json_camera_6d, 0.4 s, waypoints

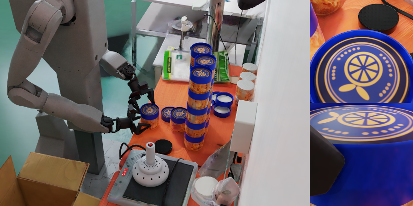R -43 90 1996, 95 -11 31, 31 61 -73, 88. L -43 20 1977, 47 85 -23, -84 35 -42, 88. Camera 1377, 0 -77 -64
{"right": {"position": [-0.043, 0.090, 1.996], "rotation": [0.105, -0.787, -0.607, 0.306, 0.607, -0.733], "gripper": 0.088}, "left": {"position": [-0.043, 0.020, 1.977], "rotation": [0.275, -0.391, -0.878, -0.838, 0.350, -0.418], "gripper": 0.088}}

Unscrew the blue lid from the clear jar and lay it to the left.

{"right": {"position": [-0.044, 0.092, 1.997], "rotation": [0.111, -0.788, -0.606, 0.313, 0.606, -0.731], "gripper": 0.070}, "left": {"position": [-0.043, 0.007, 1.968], "rotation": [0.266, -0.392, -0.881, -0.846, 0.344, -0.408], "gripper": 0.075}}
